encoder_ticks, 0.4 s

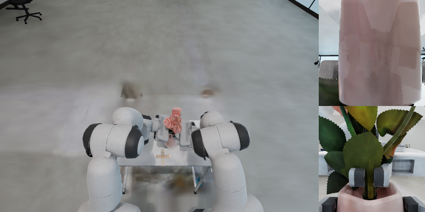R joints 26 36 -29 -128 102 77 -113, 500 -59 181, 8 100 1, 100 -8 1, 65. L joints -5 26 -9 -123 -88 107 12, 500 -48 211, -9 -97 -21, 100 -9 -1, 9. Camera -62 66 1134, 64 -2 -77, 0 -100 2
2341,2455,1719,597,3213,2920,766,65,1992,2345,1951,652,1051,3266,2186,9

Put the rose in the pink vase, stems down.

2341,2455,1719,597,3213,2920,766,55,1991,2344,1957,649,1047,3265,2194,27
